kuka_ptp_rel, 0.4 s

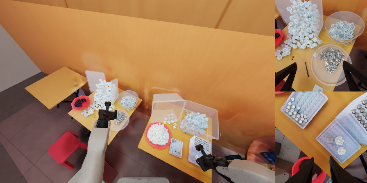R joints -12 -74 75 104 -74 -20 -20, 269 -381 137, 24 9 -97, 34 -94 0, 30. L joints -6 7 1 -97 -1 40 1, 591 287 269, 77 7 -63, -1 -99 -13, 89. Torso joints -240. Base. Camera 158 59 1015, 66 0 -76, 0 -100 0

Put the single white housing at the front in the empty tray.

END
